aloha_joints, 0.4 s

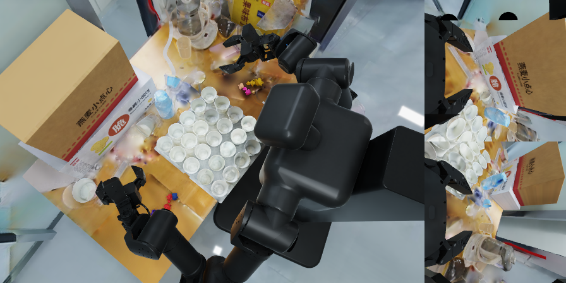R joints 27 -10 -35 -155 -7 68 42, 377 -341 162, 79 22 -57, 27 -96 -1, 108. L joints -8 39 8 -132 12 72 -41, 514 262 195, 69 -38 -62, -57 -81 -14, 108. Camera 135 281 1184, 11 -26 -96, -91 -41 0
[-0.142, 0.689, 0.141, -2.303, 0.206, 1.256, -0.721, 1.00, 0.473, -0.182, -0.609, -2.709, -0.114, 1.194, 0.738, 1.00]

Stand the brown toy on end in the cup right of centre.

[-0.232, 1.011, -0.011, -2.286, 0.582, 1.311, -0.518, 1.00, 0.473, -0.182, -0.609, -2.709, -0.114, 1.194, 0.738, 1.00]
